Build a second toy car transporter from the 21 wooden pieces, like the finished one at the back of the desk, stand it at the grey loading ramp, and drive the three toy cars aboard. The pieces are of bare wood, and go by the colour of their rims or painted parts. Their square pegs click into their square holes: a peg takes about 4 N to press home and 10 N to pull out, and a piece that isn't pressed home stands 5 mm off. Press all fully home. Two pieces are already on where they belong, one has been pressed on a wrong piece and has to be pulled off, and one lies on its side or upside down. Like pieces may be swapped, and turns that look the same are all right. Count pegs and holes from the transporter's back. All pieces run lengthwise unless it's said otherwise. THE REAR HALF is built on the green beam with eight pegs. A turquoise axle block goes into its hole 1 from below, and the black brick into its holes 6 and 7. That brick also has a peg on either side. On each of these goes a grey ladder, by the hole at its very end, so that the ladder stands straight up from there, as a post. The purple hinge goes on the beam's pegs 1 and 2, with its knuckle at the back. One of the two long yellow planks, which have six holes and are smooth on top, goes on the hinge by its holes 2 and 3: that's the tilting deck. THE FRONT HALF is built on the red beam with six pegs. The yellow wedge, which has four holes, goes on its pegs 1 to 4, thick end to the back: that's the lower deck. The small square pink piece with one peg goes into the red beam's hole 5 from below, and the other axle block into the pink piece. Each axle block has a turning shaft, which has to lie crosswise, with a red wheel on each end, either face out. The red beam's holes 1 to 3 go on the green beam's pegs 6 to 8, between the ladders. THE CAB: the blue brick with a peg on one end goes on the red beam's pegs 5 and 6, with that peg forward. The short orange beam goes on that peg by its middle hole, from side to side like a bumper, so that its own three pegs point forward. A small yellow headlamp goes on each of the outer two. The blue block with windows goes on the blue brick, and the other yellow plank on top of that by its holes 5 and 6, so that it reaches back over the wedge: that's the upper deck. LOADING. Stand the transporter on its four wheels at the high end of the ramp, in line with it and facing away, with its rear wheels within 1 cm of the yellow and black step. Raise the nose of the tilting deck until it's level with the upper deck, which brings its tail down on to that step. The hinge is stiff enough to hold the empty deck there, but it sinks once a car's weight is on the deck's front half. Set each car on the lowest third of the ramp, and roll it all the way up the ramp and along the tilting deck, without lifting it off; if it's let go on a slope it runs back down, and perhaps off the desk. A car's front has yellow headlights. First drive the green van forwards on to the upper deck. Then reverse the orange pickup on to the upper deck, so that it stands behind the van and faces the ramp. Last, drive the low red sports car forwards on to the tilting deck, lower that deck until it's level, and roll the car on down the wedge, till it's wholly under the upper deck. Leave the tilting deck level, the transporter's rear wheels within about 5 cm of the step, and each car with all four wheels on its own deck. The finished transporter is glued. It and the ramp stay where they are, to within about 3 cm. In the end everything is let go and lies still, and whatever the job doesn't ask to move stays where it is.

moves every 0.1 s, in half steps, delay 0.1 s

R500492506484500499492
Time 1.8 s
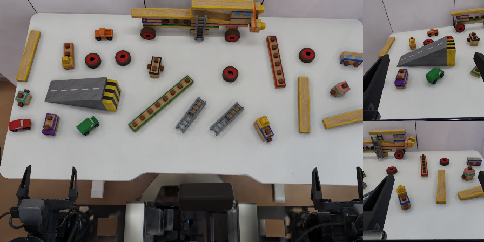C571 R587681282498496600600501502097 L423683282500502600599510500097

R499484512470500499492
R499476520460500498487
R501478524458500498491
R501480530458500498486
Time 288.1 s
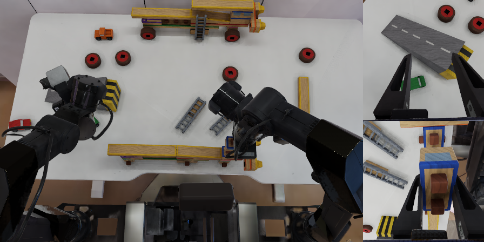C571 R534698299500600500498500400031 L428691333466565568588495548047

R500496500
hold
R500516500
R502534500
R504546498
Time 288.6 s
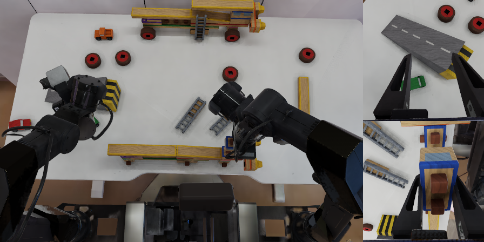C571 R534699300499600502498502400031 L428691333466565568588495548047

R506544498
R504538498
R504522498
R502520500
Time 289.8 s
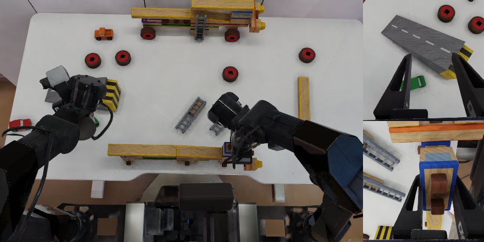C571 R534711299499600502498502400031 L428691333466565568588495548047

R502508502
R502504502
R502504500
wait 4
R502508498496500498490
R504516496496500496490
R506520496496500496490
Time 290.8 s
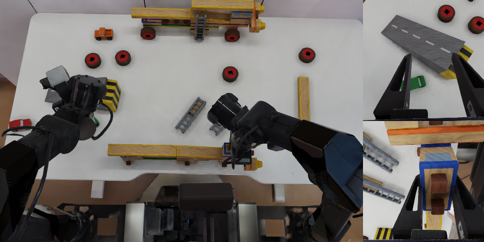C571 R534712299499600501498501400031 L428691333466565568588495548047

R508524494494500494490
R508522494494500494490
R506518494496500500490
R500500500500500500490
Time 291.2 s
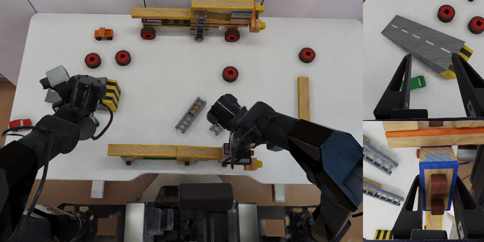C571 R534714299499600501499501400031 L428691333466565568588495548047

R500500500
hold
hold
hold
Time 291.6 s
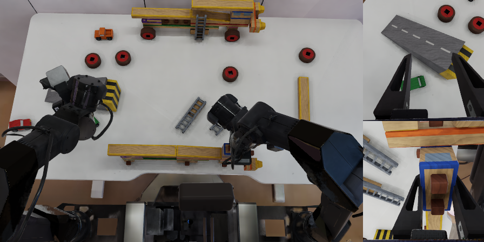C571 R534714299499600501499501400031 L428691333466565568588495548047

hold
R500502502
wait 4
R500502500498500500518
R500502500498500500518
R500500500498500500515
R500494500
R500494502
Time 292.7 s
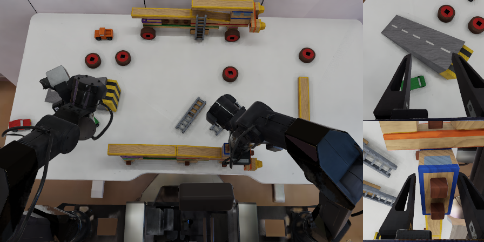C571 R534715299500600500498500400047 L428691333466565568588495548047

R500496502
R500496500
R500466500
R500438500
R501424528506488504500
R506428550508476506500
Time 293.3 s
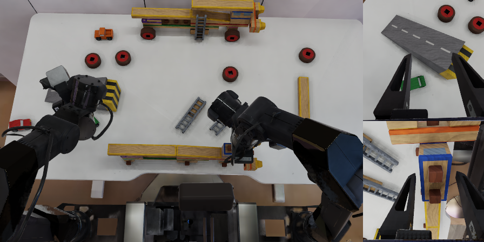C571 R535707299501600500501500400047 L428691333466565568588495548047

R515450567510472506505
R519470573510470504505
R514490547504482502500
R516498549502482500500
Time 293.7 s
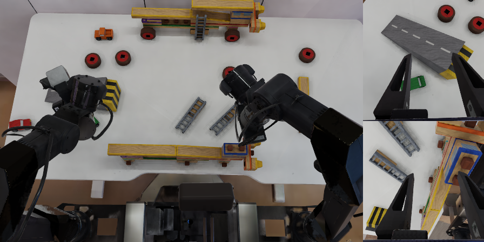C571 R538698311496600506521507403051 L428691333466565568588495548047

R523496557504470498500
R518498549504484500500
R524502545502484498500
R530502553502472498500
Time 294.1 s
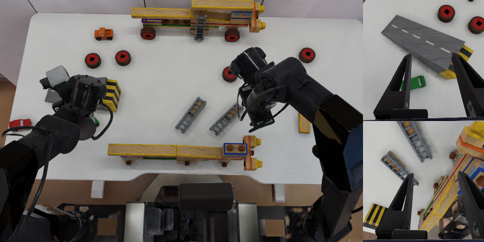C571 R541697320496600508537509408052 L428691333466565568588495548047

R524504547502482500500
R530508545502484498500
R536506552502472496500
R530506543502482498500
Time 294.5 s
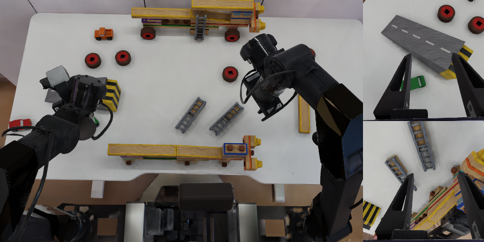C571 R547697329495599509554510417052 L428691333466565568588495548047

R534512544500482498500
R540514548500472496500
R538512544502482496500
R542518542500484496500
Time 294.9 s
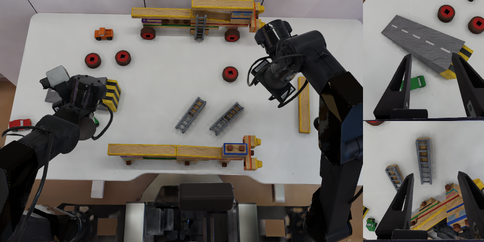C571 R554698338496599510568510427052 L428691333466565568588495548047

R546520544500474496500
R542518540500480496500
R546524536496482496500
R550524538496476496500
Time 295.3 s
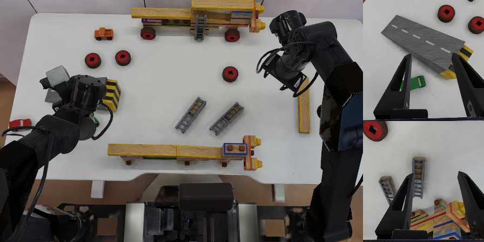C571 R562701345497599510579509439052 L428691333466565568588495548047

R550524536498480496500
R553528532498482496500
R555530530496476496500
R553530528496480498500
